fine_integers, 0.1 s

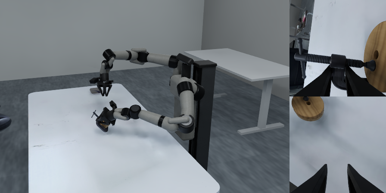R 534 -124 188, 7 27 -96, 56 -80 -19, 28. L 610 53 93, 65 -59 -48, -64 -8 -76, 20. Base. Camera 849 1642 823, -29 -89 -34, -95 31 0
53429,-12363,18788,-27645,-8422,-2165,2848,60971,5257,9337,-15975,20173,-15057,1956,0,0,0

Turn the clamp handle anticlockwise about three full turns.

53403,-12317,18324,-27719,-8310,-2035,2865,60185,2827,9628,-14186,20396,-15481,0,-3,-1,-5
